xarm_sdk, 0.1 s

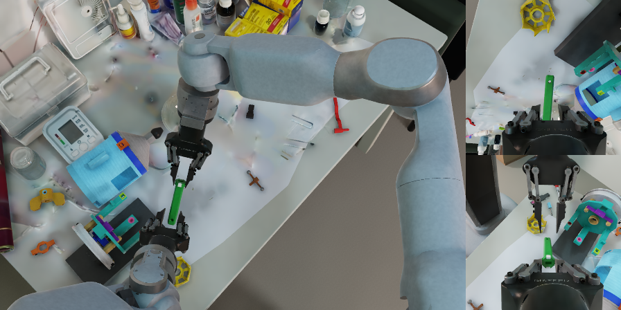R 480 -100 159, -27 46 -84, 73 67 13, 22. L 435 -50 158, 52 -43 -74, 70 71 8, 31. Camera 126 24 1280, 28 -21 -94, -59 -81 0
right.set_servo_cartesian([479.6, -100.4, 158.6, 171.0, -31.4, 137.1])
right.set_gripper_position(180)
left.set_servo_cartesian([435.1, -49.9, 158.4, 174.1, 42.2, 131.4])
left.set_gripper_position(258)

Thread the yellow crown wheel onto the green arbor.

right.set_gripper_position(0)
left.set_servo_cartesian([398.0, -39.9, 166.2, 187.5, 36.6, 148.0])
left.set_gripper_position(310)
